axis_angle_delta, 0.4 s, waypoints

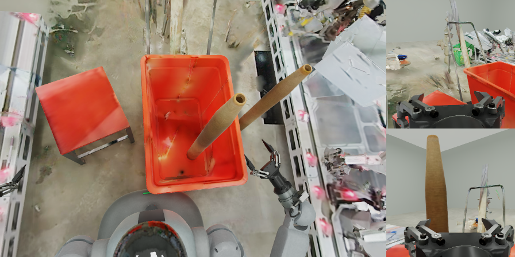R 321 -375 728, 81 57 13, 58 -81 -4, 97. L 301 454 693, 89 -38 -26, -39 -92 1, 97. Camera 153 1 1533, 29 -17 -94, -5 -98 17

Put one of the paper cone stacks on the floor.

right position: 6.3 9.7 2.8; rotation: 0.47 -0.69 0.55 21.9
